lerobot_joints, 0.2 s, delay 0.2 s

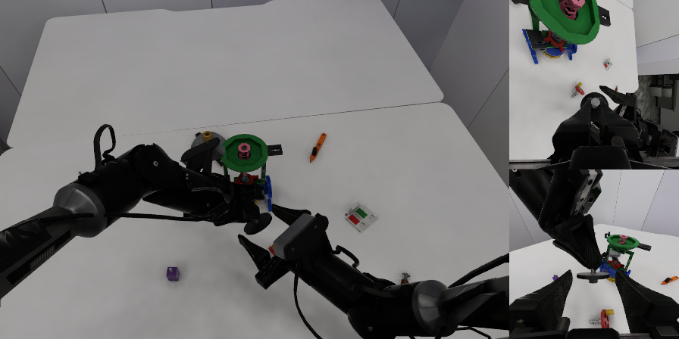R joints 54 101 -31 21 -52 -11, 292 3 161, 76 61 -24, 63 -78 2, 69. L joints -31 97 -68 -41 44 4, 310 20 178, 14 -63 -77, -18 -78 60, 7. Camera 14 44 688, 60 -6 -80, -10 -99 0
{"right_j1.pos": 53.8, "right_j2.pos": 101.0, "right_j3.pos": -31.0, "right_j4.pos": 20.6, "right_j5.pos": -51.7, "right_j6.pos": -11.4, "right_grip.pos": 69, "left_j1.pos": -31.2, "left_j2.pos": 96.6, "left_j3.pos": -68.2, "left_j4.pos": -41.3, "left_j5.pos": 44.0, "left_j6.pos": 4.0, "left_grip.pos": 7}

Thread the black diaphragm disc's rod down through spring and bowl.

{"right_j1.pos": 53.3, "right_j2.pos": 101.0, "right_j3.pos": -31.4, "right_j4.pos": 19.8, "right_j5.pos": -50.7, "right_j6.pos": -11.4, "right_grip.pos": 69, "left_j1.pos": -31.2, "left_j2.pos": 96.6, "left_j3.pos": -68.2, "left_j4.pos": -41.3, "left_j5.pos": 44.0, "left_j6.pos": 4.0, "left_grip.pos": 0}
